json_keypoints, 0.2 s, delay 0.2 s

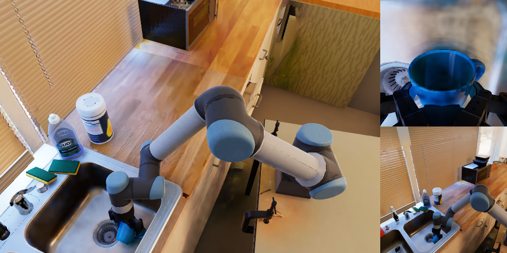R 634 326 108, -3 17 -98, -97 23 7, 75. Camera 303 741 1268, 13 -64 -75, -98 -19 0
{"arm": {"points": [637.1, 305.7, 226.2, 679.5, 315.3, 104.7, 587.5, 336.9, 111.2]}}

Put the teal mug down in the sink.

{"arm": {"points": [636.9, 305.6, 221.2, 659.8, 320.0, 101.2, 606.9, 332.4, 104.9]}}
